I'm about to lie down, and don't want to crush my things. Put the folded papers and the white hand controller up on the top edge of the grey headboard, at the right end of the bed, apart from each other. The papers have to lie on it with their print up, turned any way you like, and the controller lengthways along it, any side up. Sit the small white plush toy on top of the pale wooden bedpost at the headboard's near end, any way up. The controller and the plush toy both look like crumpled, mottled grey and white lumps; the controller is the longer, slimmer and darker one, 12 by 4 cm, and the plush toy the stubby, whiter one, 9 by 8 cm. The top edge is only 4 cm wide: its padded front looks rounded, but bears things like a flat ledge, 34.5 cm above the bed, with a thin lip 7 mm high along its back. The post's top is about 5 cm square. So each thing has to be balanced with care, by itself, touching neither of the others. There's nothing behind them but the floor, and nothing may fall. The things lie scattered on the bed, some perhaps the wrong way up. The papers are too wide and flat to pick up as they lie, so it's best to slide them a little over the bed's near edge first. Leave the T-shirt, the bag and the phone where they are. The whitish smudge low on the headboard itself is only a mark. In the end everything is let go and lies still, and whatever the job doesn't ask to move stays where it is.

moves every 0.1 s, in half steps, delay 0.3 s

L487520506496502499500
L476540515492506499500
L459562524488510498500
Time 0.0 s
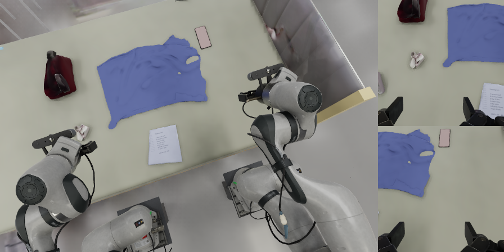C574 R561709349484587546595501532089e597662201 L391710290484588545594500534090e461661156

L446574531487512500500
L440582536485512499500
L439584538485512499500
L439582539484514498500
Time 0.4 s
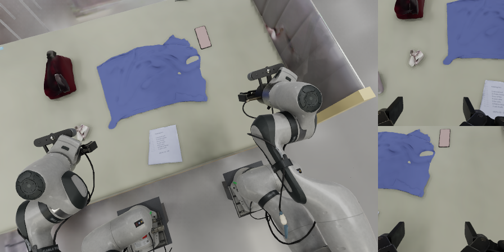C574 R561709349484587546595501532089e597662201 L389715291486590542595500532090e459657159

L438576541484514498500
L439574544485514499500
L438572548485514499500
L440574548485514501500
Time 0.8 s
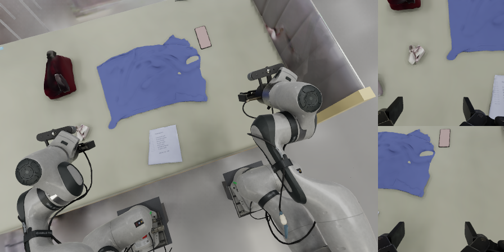C574 R561709349484587546595501532089e597662201 L382729294489593536596501527090e451646171

L438576548483516500500
L438576548483516500500
L437578549485516499500
L435578549485514499500
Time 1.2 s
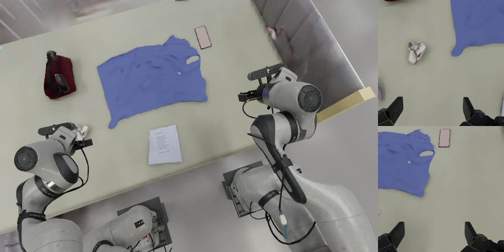C574 R561709349484587546595501532089e597662201 L375740298492595529598501522090e442638185

L437578549485514499500
L439578550485514499500
L440578553486514497500
L440580553488514498500
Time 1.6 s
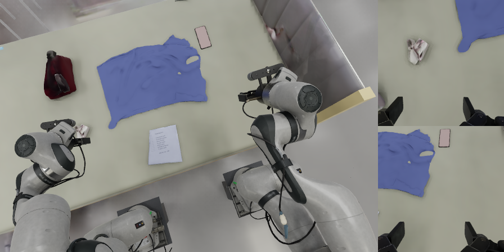C574 R561709349484587546595501532089e597662201 L367752302495598522599502515090e432634202

L438580552488514498500
L438582552488512498500
L439580550488512498500
L452558544492510499500
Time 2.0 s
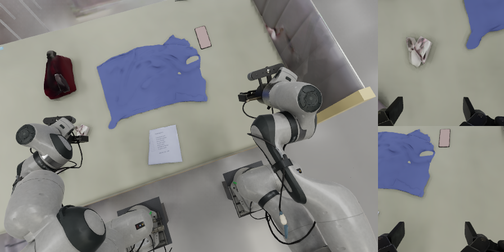C574 R561709349484587546595501532089e597662201 L360763306497599514600502508090e424634219

L456552539492510499500
L461544537494508500500
L465538532494508498500
L471530528496506499500
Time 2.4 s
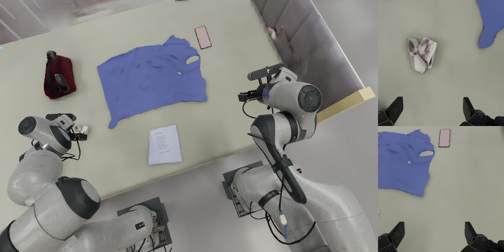C574 R561709349484587546595501532089e597662201 L353775310499600507600501503090e417638235

L477526523497506497500
L480520520497504497500
L483516517497504497500
L484514515
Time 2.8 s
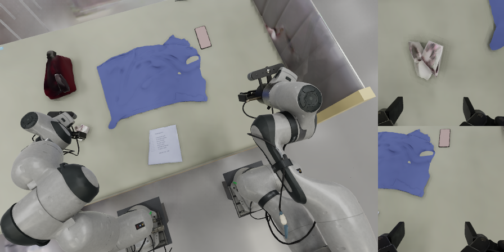C574 R561709349484587546595501532089e597662201 L348781314498600503600502500090e413642243

L487512512498504495500
L487512512498504495500
L488512510498504495500
L492508510498502495500
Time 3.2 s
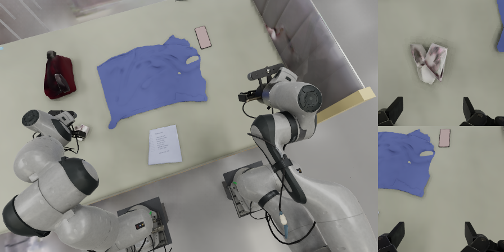C574 R561709349484587546595501532089e597662201 L346784315498600502600502498090e412645247

L497502509498502495500
L501498509
L502494507
L504494506
